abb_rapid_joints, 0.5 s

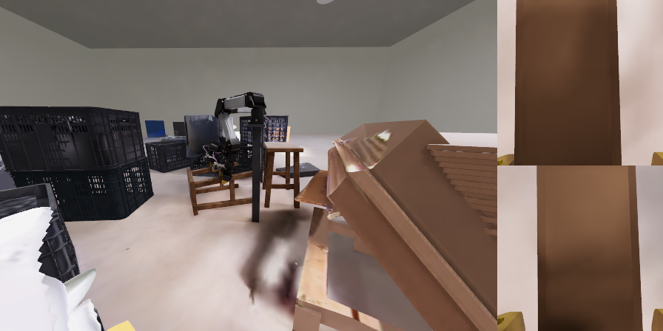R joints 37 181 92 25 1 2, 366 -42 192, 36 25 -90, 57 -83 0, 57. L joints -44 180 60 40 -24 -69, 226 185 191, 39 19 -90, 46 -89 1, 57. Camera -48 1111 545, 11 -96 -26, -99 -11 0
T_ROB_R: MoveAbsJ [36.6,181.1,92.2,25.1,0.8,1.9], vmax, fine, tool0;
T_ROB_R: g_MoveTo 56.9;
T_ROB_L: MoveAbsJ [-44.0,180.4,60.0,39.7,-24.2,-69.5], vmax, fine, tool0;
T_ROB_L: g_MoveTo 57.0;

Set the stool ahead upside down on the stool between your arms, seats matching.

T_ROB_R: MoveAbsJ [36.4,182.2,92.2,24.5,0.7,1.7], vmax, fine, tool0;
T_ROB_R: g_MoveTo 14.3;
T_ROB_L: MoveAbsJ [-43.8,180.8,60.3,39.1,-23.9,-69.0], vmax, fine, tool0;
T_ROB_L: g_MoveTo 14.5;
